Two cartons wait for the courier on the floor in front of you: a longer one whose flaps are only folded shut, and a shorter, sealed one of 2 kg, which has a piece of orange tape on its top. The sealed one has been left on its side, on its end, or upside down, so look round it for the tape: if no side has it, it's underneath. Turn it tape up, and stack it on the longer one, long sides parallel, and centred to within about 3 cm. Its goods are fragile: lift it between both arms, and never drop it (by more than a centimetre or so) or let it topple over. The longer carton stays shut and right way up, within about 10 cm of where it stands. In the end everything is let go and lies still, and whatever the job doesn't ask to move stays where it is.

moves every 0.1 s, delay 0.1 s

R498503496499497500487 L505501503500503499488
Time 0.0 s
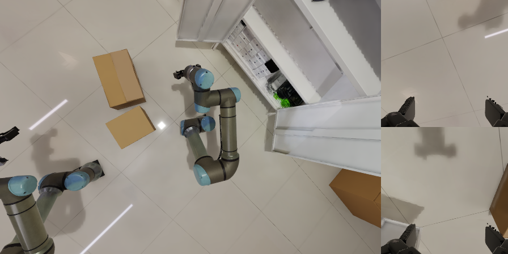C601 R529722332482588544409502459087 L316720244483587546407501463088

R495507493497495501487 L511502506500506499488
R493509490496493501489 L515502508500508498488
R493509490496494502500 L515503508500507499500
R494509490497493501500 L515502508501507498500
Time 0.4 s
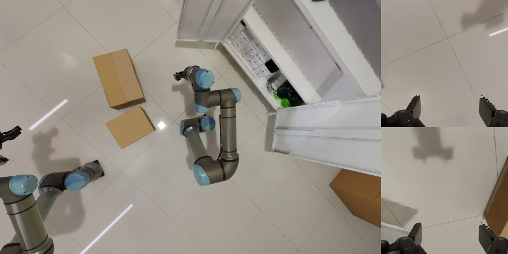C601 R527724329478589539412499453075 L320721246488588547405503470076

R494509490497493502500 L515502508501507499500
R494509490497493501487 L515502508501508498487
R494509490497494501487 L515503508500508499487
R494509490497493501488 L515503509500508498488
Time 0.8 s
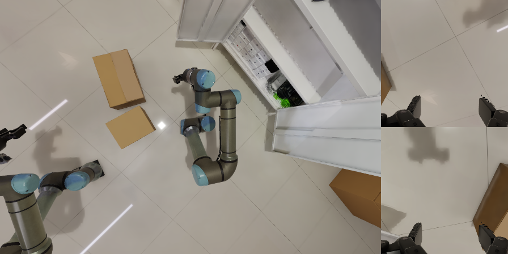C601 R525728326474590534416496446062 L325722249494587549402505480063

R493509490496493502500 L515503508500508498500
R493509490496493502500 L515503508500508498500
R493509491496494501500 L514503508500507499500
R494509491497493501488 L514503508500507499488
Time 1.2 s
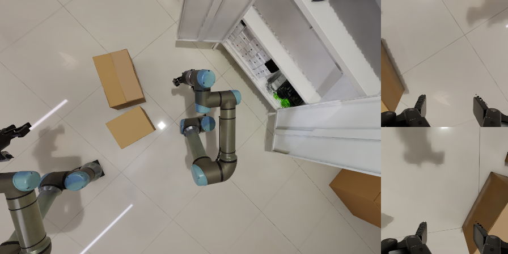C601 R523731322469591527421491439062 L331723251501587549401507489062

R494509490497493501488 L514503508500507498488
R494509490497493501489 L515502508500508498489
R493509490496493501500 L515502508500508498500
R493509490496493502500 L515502508501508499500
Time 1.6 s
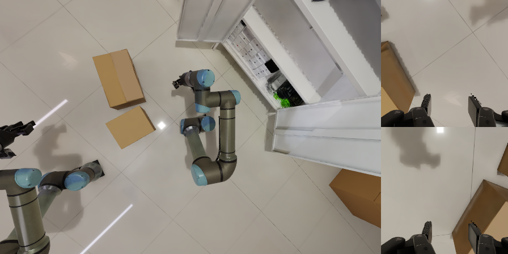C601 R520734318466592520428487432050 L336724255508587549400509500050

R493509490496493502500 L515502508501507498500
R494509490497494501490 L515503508501507499490
R494509490497493501490 L515502508500508498490
R493510490496493501491 L515502508500508499491
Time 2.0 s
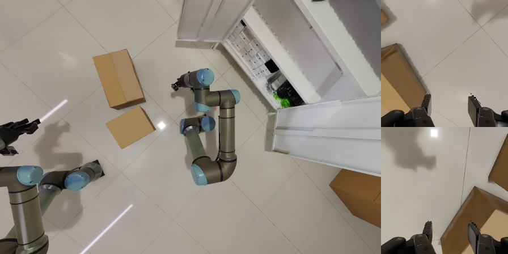C601 R518737315463592514433484428039 L341724257513586549401511508040

R493509490496493502500 L515502508500508498500
R493509490496493501500 L515502508501508498500
R494509490497493501500 L515502508500508498500
R494509490497493501490 L514502508500507499490
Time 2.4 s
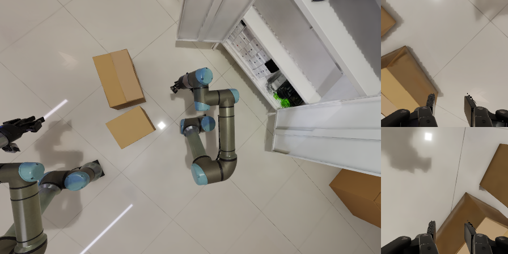C601 R516740311461592506440480423040 L346725260520586547402513518040

R494509490497493502490 L515502508500507499490
R493509490496493502491 L515502508501508498491
R493509490496494501500 L515502508501508498500
R494508491497494501500 L513502507500507498500
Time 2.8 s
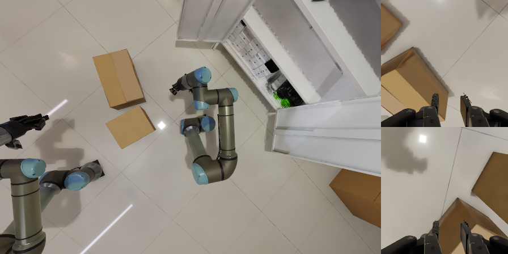C601 R514743308459591499447475419030 L352726263526585545405515527031

R495507492497494501500 L512501506500506499500
R496506493497495501500 L510501505500505499500
R496506494497496501500 L509501505501505499500
R496505494498496501500 L508501505500504499500
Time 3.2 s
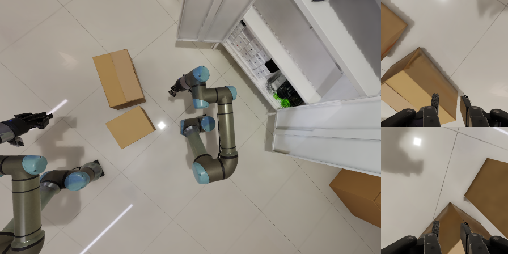C601 R512746305458591493452472417030 L355726265530585544407516533031

R496505495498496501500 L508501505500504499500
R496504495499497500500 L508501504500503499500
R497504495499497500500 L507501503501504499500
R497504496499497501500 L506500503500503500500
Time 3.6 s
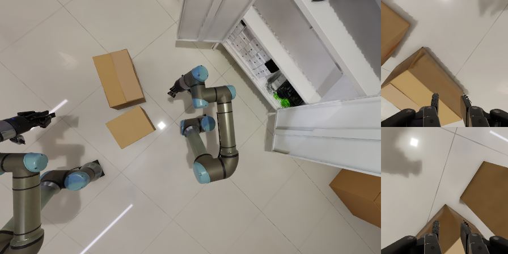C601 R511747303458590490456470415030 L358727266533584543409517537031

R498504496498497501500 L505501503500503500500
R498503497 L505500503
R498503497 L505501502500502499500
R498502497499498500500 L504501502500502499500
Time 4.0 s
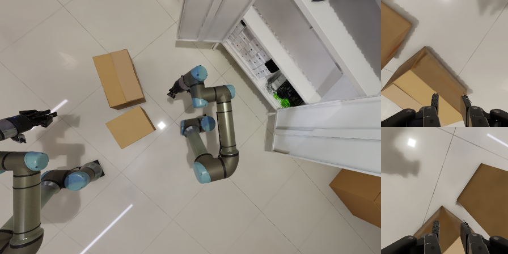C601 R510749302458590487459468415030 L360727267535584541410517540031

R498502497 L504501502
R498502498 L503500502500502500500
R498502498499499501500 L503500502
R498502498 L502500502500502500500
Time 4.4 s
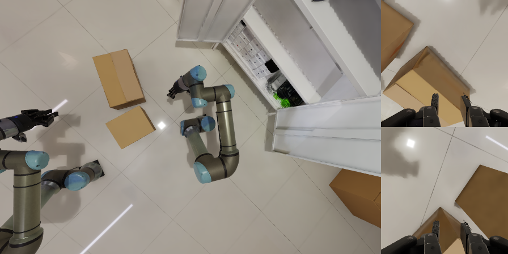C601 R510749301458590486460468414030 L361727268536584541411518542031

R499501498499498500500 L503500501
R499501499 L503500502501502499500
R499501499 L503500502
R499502499499499501500 L503501501
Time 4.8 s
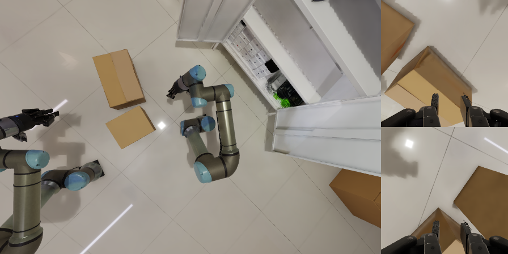C601 R509750301458589484462467414030 L362727268537583541412518544031

R499502498 L503501501500501500500
R499502498 L503501501500502500500
R499502498500499500500 L502500502
R499502498 L503500501
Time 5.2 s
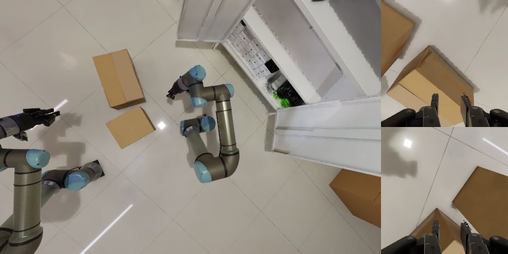C601 R509750300458589483463466414030 L363728269538583540413518545031

hold
hold
hold
hold
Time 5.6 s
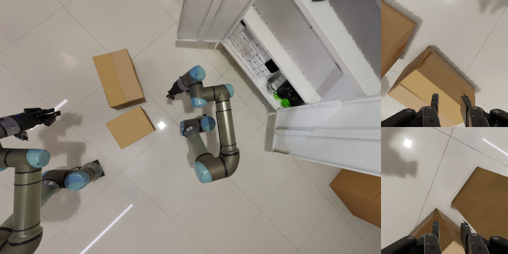C601 R509751300458589483463466413030 L363728269538583540413518545031

L506505501500502500500
L522521501499505499500
L545544498498510498500
L566565490496515496500
L579580477496519496500
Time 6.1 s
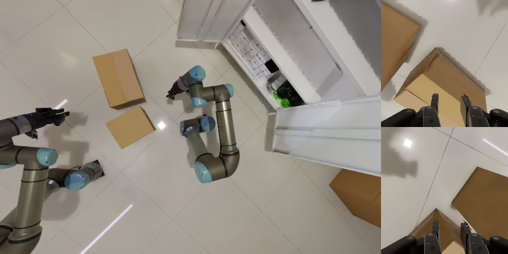C601 R509751300458589483463466413030 L377740268544583534418521554031

L585589461495521496500
L581591446495521496500
L571586433494521497500
L555577427494520497500
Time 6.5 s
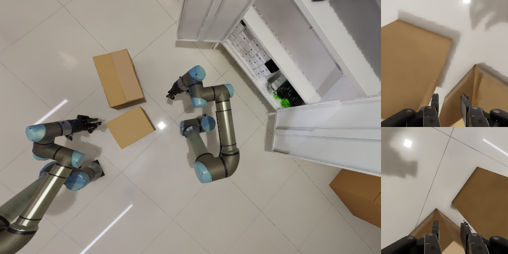C601 R509751300458589483463466413030 L406773251555582516437528572031

L540564430495518498500
L524549442496514498500
L513530462497508499500
L504513483498503500500
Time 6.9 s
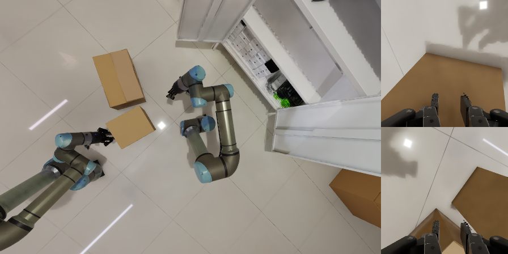C601 R509751300458589483463466413030 L417792229558581501452534581031

L501504495
hold
hold
hold
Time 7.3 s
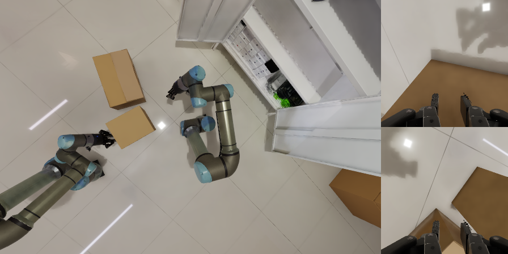C601 R509751300458589483463466413030 L418793228558581500452534581031

hold
R492508498499494501500
R472531489500479504500
R448562470500461507500
R435587443500449511500
R439595421498447512500
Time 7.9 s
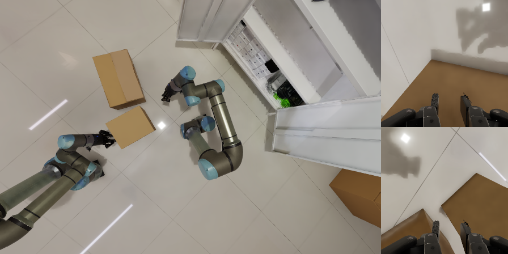C601 R494769290462586467503465406030 L418793228558582500452534581031

R456585414498453511500
R476558434498468508500
R491526467499485504500
R498506493499496501500
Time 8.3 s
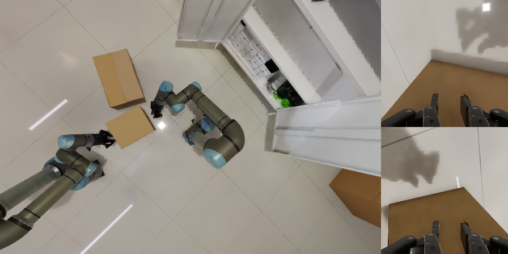C601 R482793266472581449547466419030 L418793228558582500452534581031

hold
hold
hold
hold
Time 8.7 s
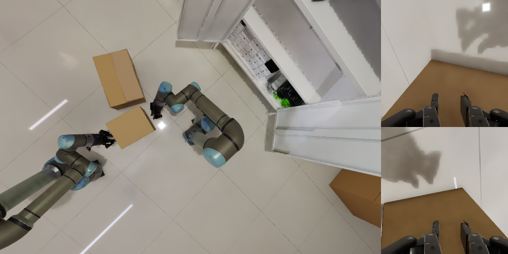C601 R482793266472581449548465419030 L418793228558581500452534581031

R497500499 L503500502
R495500497 L505499503
R493500496 L506499504
R493499496 L506499503
R494499497 L505500503
R495499497 L505500503
